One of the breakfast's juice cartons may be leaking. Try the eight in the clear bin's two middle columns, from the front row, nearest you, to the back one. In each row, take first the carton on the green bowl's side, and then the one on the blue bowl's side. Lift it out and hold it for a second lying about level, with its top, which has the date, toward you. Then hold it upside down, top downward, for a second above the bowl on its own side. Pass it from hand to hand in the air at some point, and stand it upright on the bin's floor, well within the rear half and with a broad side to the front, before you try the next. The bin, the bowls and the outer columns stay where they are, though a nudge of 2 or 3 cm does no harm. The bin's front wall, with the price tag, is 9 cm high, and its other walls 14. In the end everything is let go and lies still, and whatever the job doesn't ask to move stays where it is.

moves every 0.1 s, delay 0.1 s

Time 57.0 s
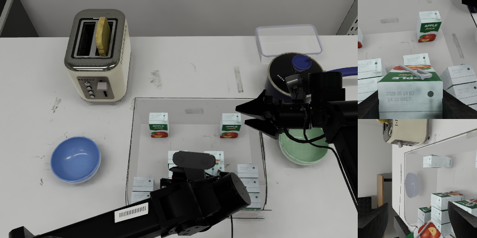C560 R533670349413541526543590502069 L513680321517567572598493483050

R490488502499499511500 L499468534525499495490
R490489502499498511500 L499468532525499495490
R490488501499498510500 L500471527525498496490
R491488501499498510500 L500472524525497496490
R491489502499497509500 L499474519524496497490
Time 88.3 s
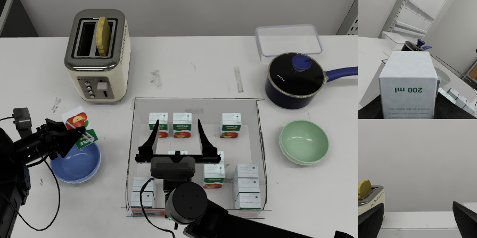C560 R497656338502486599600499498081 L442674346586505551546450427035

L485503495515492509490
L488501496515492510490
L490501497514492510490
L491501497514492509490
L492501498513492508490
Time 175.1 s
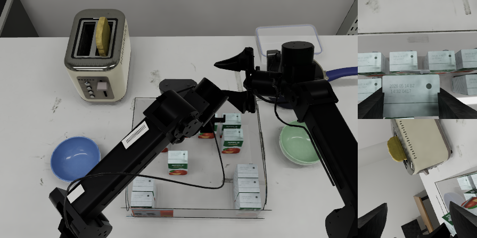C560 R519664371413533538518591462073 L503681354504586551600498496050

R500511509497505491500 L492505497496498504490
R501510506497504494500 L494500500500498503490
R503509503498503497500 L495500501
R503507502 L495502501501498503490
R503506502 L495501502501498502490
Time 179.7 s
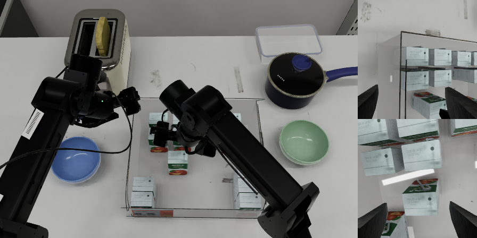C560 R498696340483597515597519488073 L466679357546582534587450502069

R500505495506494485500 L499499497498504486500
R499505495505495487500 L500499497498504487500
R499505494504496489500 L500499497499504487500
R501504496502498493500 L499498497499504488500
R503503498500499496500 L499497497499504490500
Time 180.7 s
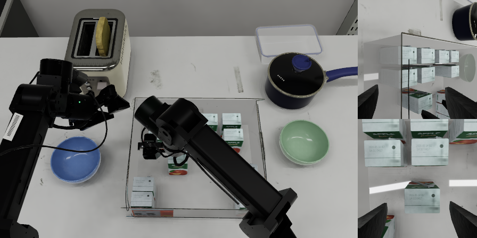C560 R495697337499597525600501498073 L462678357565569532573431501069

L504500497499503498500
L503502498
L502502498
L502501499
hold
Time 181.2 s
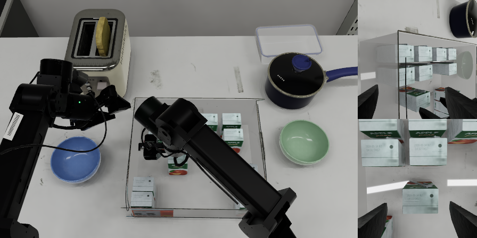C560 R496697337501597525600500499073 L463678357567568530572430499069

hold
hold
hold
R501509501
R501518501
R499520503
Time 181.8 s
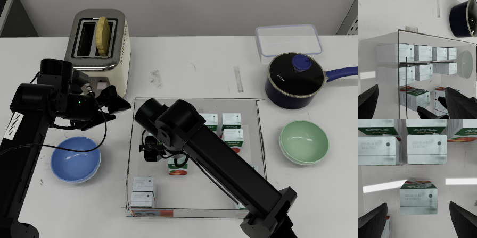C560 R497701337503597523600498499073 L463678357567568530572430499069

R497518504502500503500
R498515503502500503490
R498511503502500503490
R497504502502500502470
R498499502501500502474
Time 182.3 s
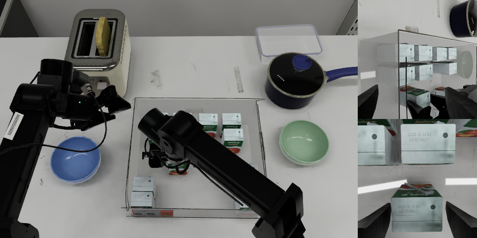C560 R497710337502597524600498499058 L463678357567568530572430499069

R499497501501500501487
R499497500501500501490
R499497500501500501490
R500497501501500501490
R500490499503500501490 L502499499500500497500
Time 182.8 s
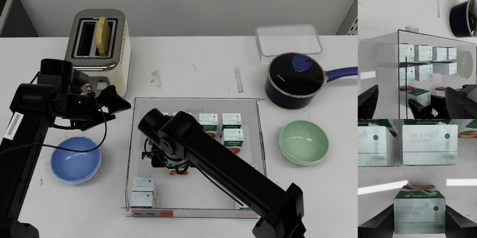C560 R497710337502597524600499499049 L463678357567568530572430499069

R499483497505500501490 L504498499500500495500
R500475499511500501490 L508495499500500492500
R500472499516498501490 L510492499501500490500
R500469502520498502490 L512491499501500488500
R499468505523498503490 L513490499500500487500
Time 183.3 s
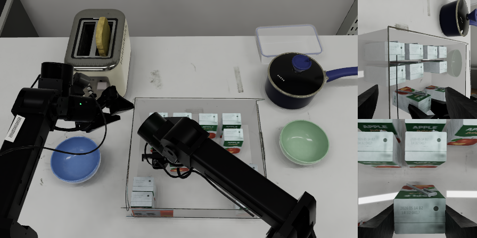C560 R497702336500593537600499501049 L466677356574561529564423499069

R499466508524498504490 L513488499500501487500
R498465510524497504490 L513488498500501487500
R498464512525497504490 L514488497500502487500
R499464512525498503490 L514487498500503486500
R498464513525498503490 L514486498499503486500
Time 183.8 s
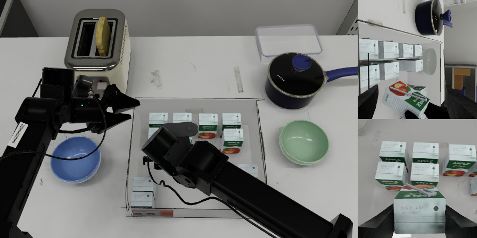C560 R498688338494575566600502507049 L472673355585545527547412499069

R498464514526498504490 L514486498499504487500
R498464514526499504490 L513486497499504487500
R498463513526500504490 L512486497499505487500
R498464512526501504490 L512486497499505488500
R498465511526501504490 L512486496499506488500
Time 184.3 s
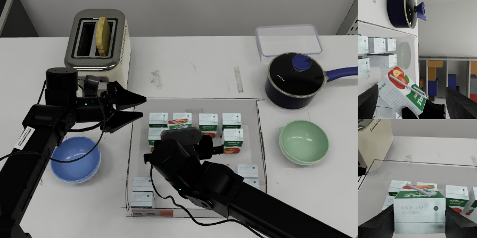C560 R498677342489547588599501512049 L478669354594527520528404499069

R498467509526502504490 L511487496498506489500
R499468507525503504490 L510487497498506490500
R499470504524503504490 L509489497498506491500
R499472503523504504490 L507491497498507492500
R499474501521505504490 L506491497498507493500
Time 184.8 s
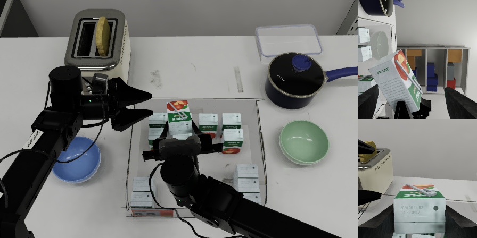C560 R498668345491513599600498509049 L483664353599512511512401500069

R500477500520505503490 L505493497498507493500
R500480499518504503490 L506494497498506494500
R500480499518504503490 L506494498498506495500
R499480498517503503490 L506493499499505496500
R499481496516503502490 L506494499499505496500
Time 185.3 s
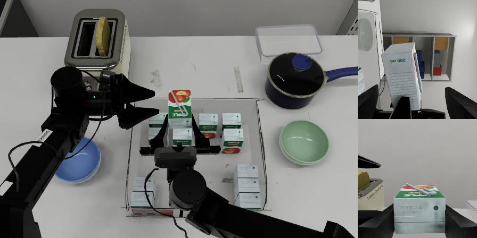C560 R498663346500486599600497499049 L486661352600503500503400502069

R499485496511501502490 L504497499499503498500
R499489497506499502490 L501498499
R498492498503498502490
R497494499502498501490
R497494499502498501490
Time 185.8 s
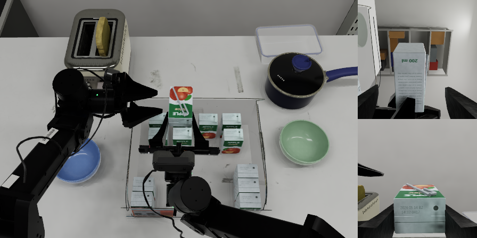C560 R498660345504477597600498495049 L488660352600500496500400503069

R497494498503497501490
R497494499502497501490
R497496499
R498498499
R499498500
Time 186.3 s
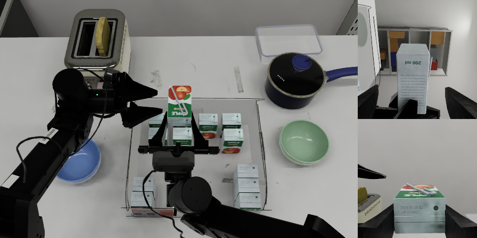C560 R498659345502475597600498497049 L488660352600500496500400503069

hold
hold
hold
hold
L511498498
L522496495
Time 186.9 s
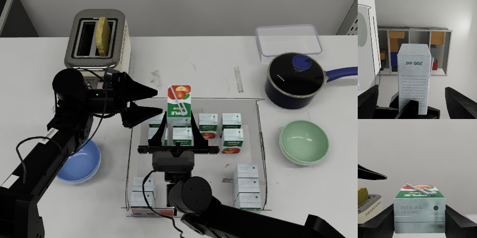C560 R498659345502475597600498498049 L488660352600500496501400503069

L528497496
L528499500
L522501502501498500489
L516504503500498500489
L508504503500499500460
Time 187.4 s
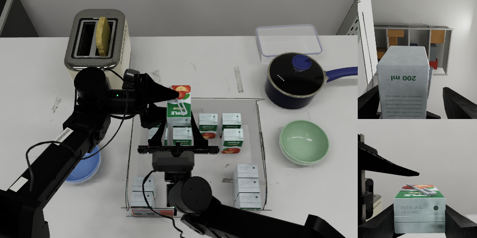C560 R498659345502475597600498498049 L500658349600500495500400503062

L503503504500499500465
L500502503500499500480
L500501503501499500490
L500501503501499500490
L500502503501499500490
R500501499500500500533 L500501503
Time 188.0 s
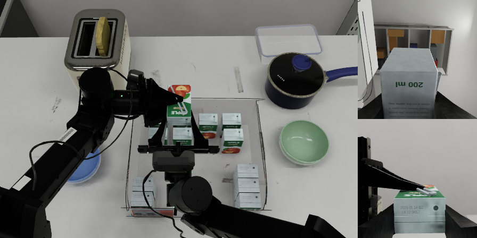C560 R498658345502475597600499498049 L501658349600500495501400504035

R500501499500500500533 L500501503
R501503499500501500522
R501505499 L499497499
R501504496496501499500 L496497504506500499490
R501504493493501498500 L492496510511500499490
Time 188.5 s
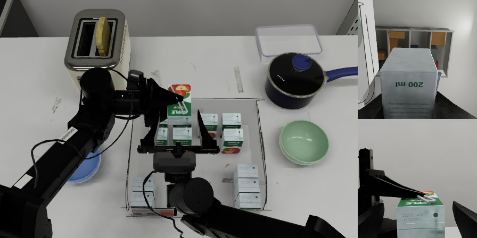C560 R497657344501473596600501499081 L501659351600501497501400503035

R502503493492502499500 L488498517514497500490
R502504494492502499500 L486500521514493501490
R501505495493502499500 L478503517514492501490
R502504495494502499500 L471505514514492501490
R502504496494502499500 L466507505515493502490
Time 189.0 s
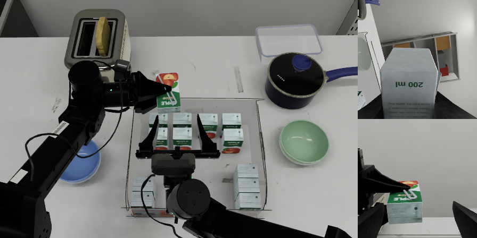C560 R497656341501482598600499499081 L493660359600501505502401483035

R502503496494502499500 L466506497516494503490
R502503495494502500500 L466506491517495503490
R502503495494502500500 L467508489517494503490
R503503497496502499500 L467509488517494504490
R503504499497502499500 L468507487518494504490
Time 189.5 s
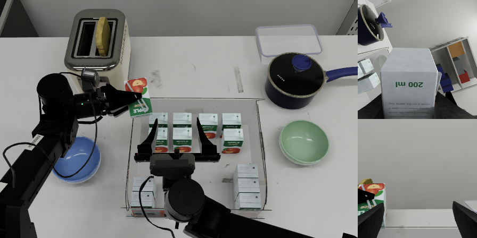C560 R497655338501490599600500499081 L476664358598503519511408461035

R503504500 L467508486518493505490
R502503500 L468509486517493505490
R502503500 L468508486517493506490
R502503500 L468509486518493506490
R502503500 L468509486518492507490
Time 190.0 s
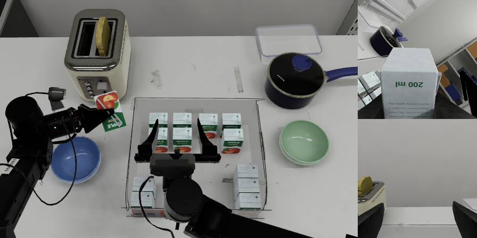C560 R497655338502491600600499498081 L459669352594505534525423441035

R501502500 L468509487517492507490
R500502500 L470507487517492508490
L472508488517493508490
L477507489517493509490
L480505490516493509490
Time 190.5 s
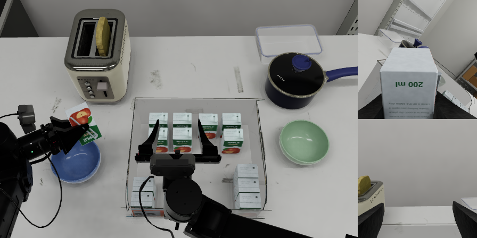C560 R498656338503492600600499497081 L443674347587505549543444429035

L485503492516492509490
L487503494515492509490
L489502496515492509490
L489502497514492509490
L491501497513492509490
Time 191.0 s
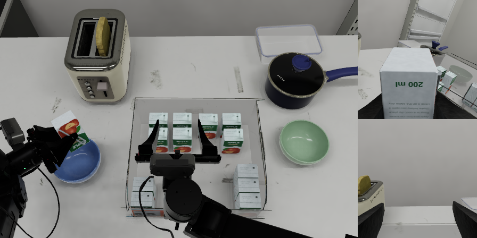C560 R497656338503492600600499497081 L436676344579504561559469425035

L493501498513492509490
L494501498512493508490
L493501498510494508490
L493500498508495507490
L493501497507495505490
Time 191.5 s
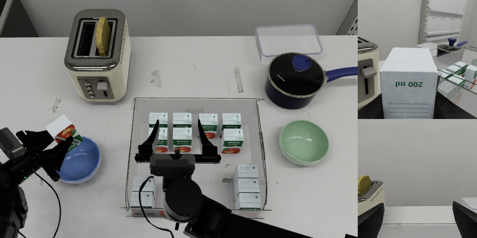C560 R497656338503492600600499497081 L433676343572502570570492429035

L496502498503497502490
hold
hold
hold
hold
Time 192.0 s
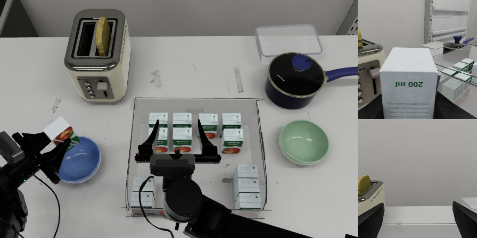C560 R497656338503492600600499497081 L431677342570501572572498430035

hold
hold
hold
hold
hold
hold
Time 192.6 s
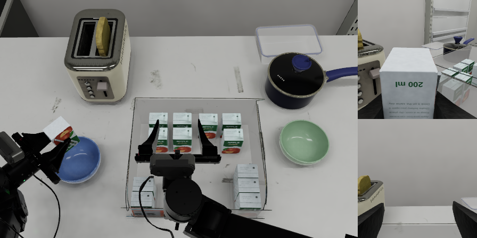C560 R497656338503492600600499497081 L431677342569501572572497431035

hold
L508498502496502497490
L516496504493504495490
L526492506489507492490
L531491508486508490490
L533491508484509489490
L534491508483509488490
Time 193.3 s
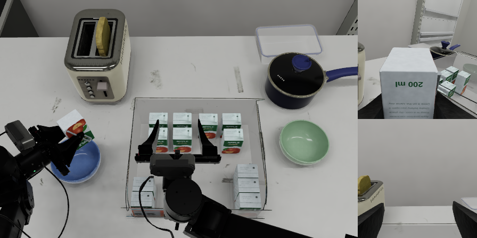C560 R497656338503492600600499497081 L442674345576504565564479426035

L534491508482508489490
L535491508482508489490
L534491509481508490490
L535491508481508490490
L535491507481508490490
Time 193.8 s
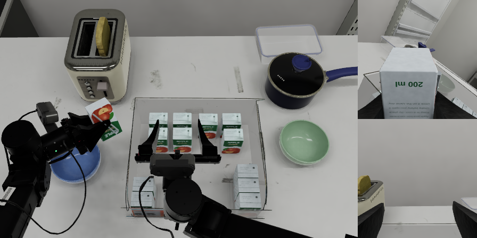C560 R497656338503492600600499497081 L459669349585507552548448429035

L536491507481509491490
L535491507481508491490
L535491507481508492490
L536491507480508492490
L536491506480508492490
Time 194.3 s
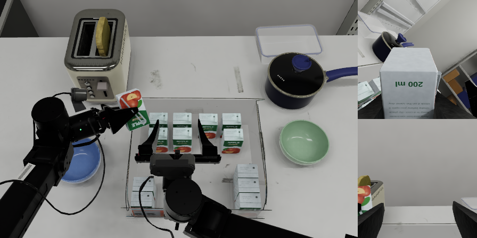C560 R497656338503492600600499497081 L476666353592508539530422445035

L534491505480508493490
L532491505480508493490
L527493504480508493490
L524495502480508494490
L520495498480509494490
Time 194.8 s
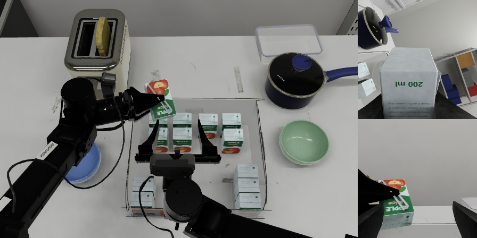C560 R497656338503492600600499497081 L491663356596508526516406471035

L517495496480509494490
L514495494480509494490
L511494493481509494490
L509493493481509495490
L507494493481510495490
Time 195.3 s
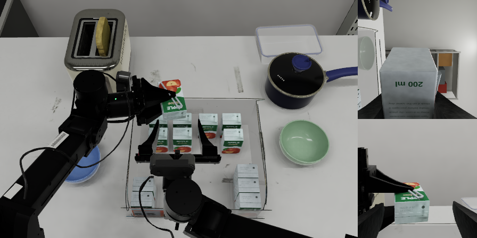C560 R497656338503492600600499497081 L497661355599506513505400503035

L506495493481510496490
L506495492481510496490
L506494492484508497490
L507494492487508498490
L505496495493505498490
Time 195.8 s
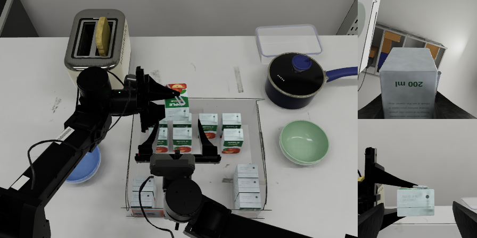C560 R497656338503492600600499497081 L500660352600501501501406533035

L502499498498503499490
hold
hold
hold
hold
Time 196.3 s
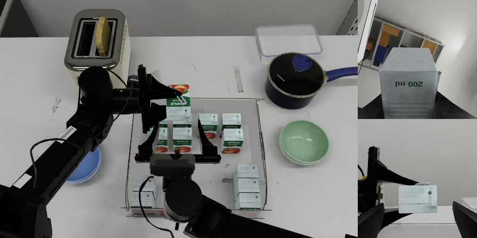C560 R497656338503492600600499497081 L501659352600500498501407538035

hold
hold
hold
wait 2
R500500510
R500500519500499501500
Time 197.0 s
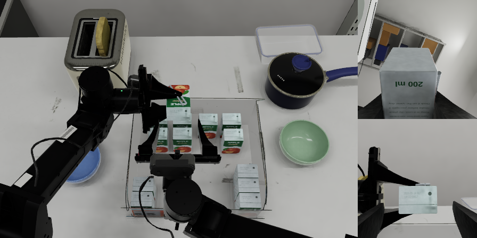C560 R497656338503492600600499497081 L501659351600500497501407537035

R499500521500498501482
R498499518500498501483
R497499510500498501466
R498499504500499501474
R498498501501499501486
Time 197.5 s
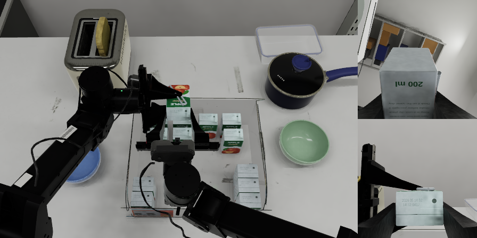C560 R497657345502493600600499498051 L501659351600500497501407537035

R499498501501499501489
R499498501501499501490
R499498501500499501490
R499498501 L500500500499500500540
R499498501 L500500500499500500540
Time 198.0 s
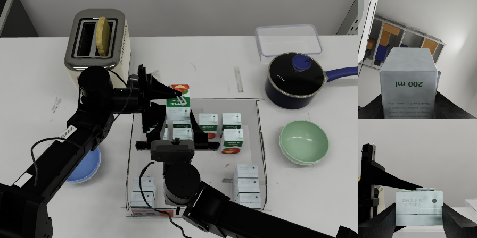C560 R497657345501493600600499499050 L501659352600500497501407536041

R499497500 L498501499498500500527
R501495500 L495503499498500501508
R508497505496500503490 L487503500
R515499509490499505490 L480503501
R522512512484499502490 L471503501
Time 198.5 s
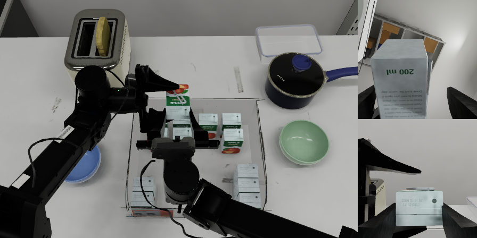C560 R498657347500497600600500500050 L498658351600500497501407536073

R524524512480498499490 L467502500
R522533510478499497490 L472503502500498501500
R521533506477501498490 L479505505501496502500
R519527503478503499490 L487508508503494503500
R517524503478503499490 L490510510504492504500
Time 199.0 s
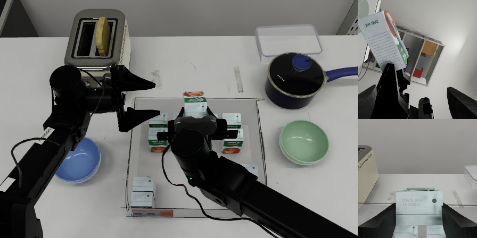C560 R508668352498529596600500502050 L486659353600501500501406534073

R515521502478503499490 L494509511506491505500
R514519500477503499490 L496509512507491506500
R513515499478502499490 L498509512507492507500
R512514498478502498490 L499509510507492508500
R511512498478502498490 L500509508507493509500
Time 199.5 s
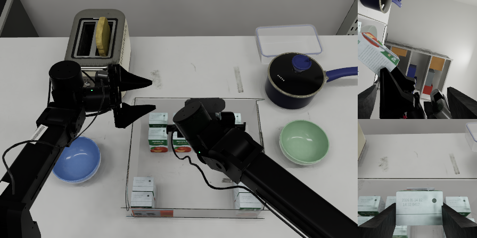C560 R512676354499561579600501500050 L484662358599509513506403524073

R510511497477501498490 L500509507507493510500
R510510496477501498490 L501508506506494510500
R510510495477501498490 L501507506506495509500
R510511494479500497490 L501507506504496508500
R511512494481500497490 L500507506503496508500
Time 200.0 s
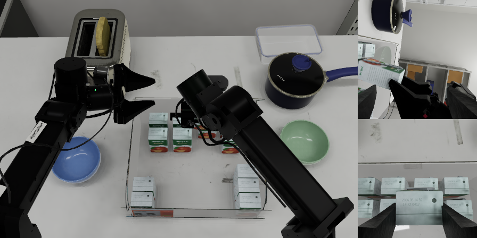C560 R514679355498585553600503499050 L484664361595521524518403514073

R510509494488500496490 L500507504501498505500
R508507493494500496490 L499507502
R506502496498500496490 L499506501
R503500498 L500505500
R504501498 L500504500
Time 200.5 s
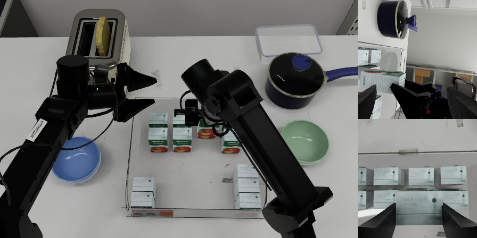C560 R516681354499591541600502498050 L484664363593525526522403512073

R504503498500500497490 L499504501
R504501499 L499504501
R502497502 L500503500
R501497502
hold
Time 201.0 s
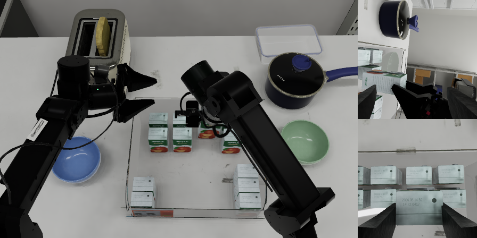C560 R517681354500591542600501498050 L484665363593525526523403512073

R501503499
R500503499
hold
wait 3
R500508499
R500516497499500500490
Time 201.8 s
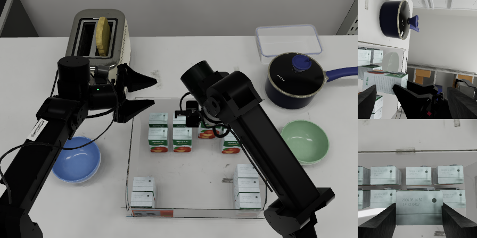C560 R517682353502591541600499498050 L484666363593525526523403513073

R499524499
R497528501
R497531504
R496531506502500502490
R497526507502500502490
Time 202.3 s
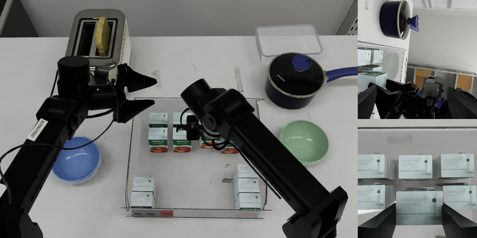C560 R518697352503592539600497498050 L484666363593525526523403513073

R498522506502500502490
R498515505
R498510504
R499505504
R500503502
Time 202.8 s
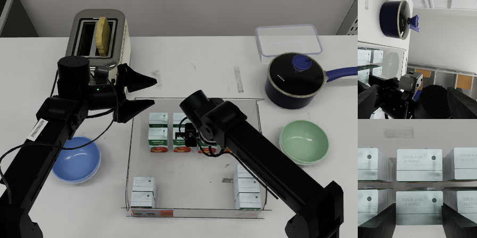C560 R517707353502592540600498498050 L484666363593525526523403513073

R500502501501500501514
R500501501500500501509
R501496500
R501493499
R501483497
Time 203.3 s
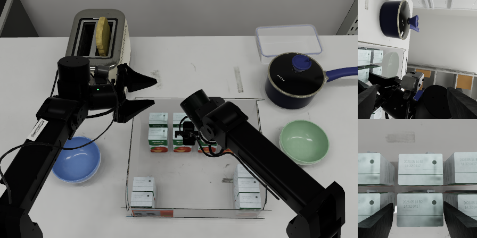C560 R517705355501591543600500498058 L484666363593525526523403513073

R501476496
R510474495499499501511
R519477494500499502511
R531475495503498505506
R536473496505497507500
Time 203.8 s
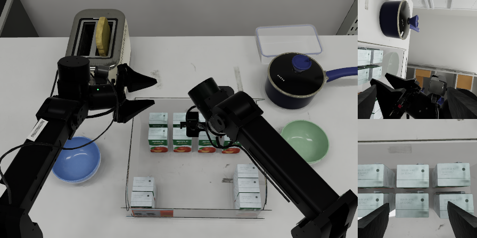C560 R522693354499589545600502498068 L484666363593525526523403513073

R540472499507497508500
R540472499507497508500
R540472499508496508500
R539472499508496509500
R535474499509496509500
